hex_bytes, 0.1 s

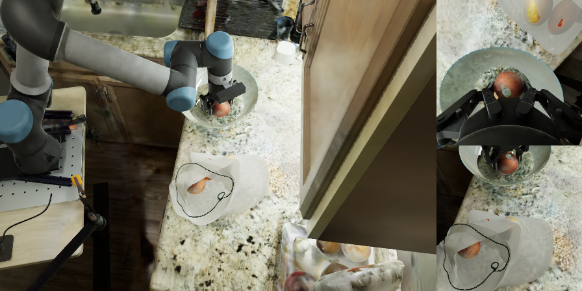R 5 1031 789, 0 100 0, -87 0 -49, 65. Camera 1121, 0 85 52, 100 0 0

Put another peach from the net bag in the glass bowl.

80180285F8008008003C9
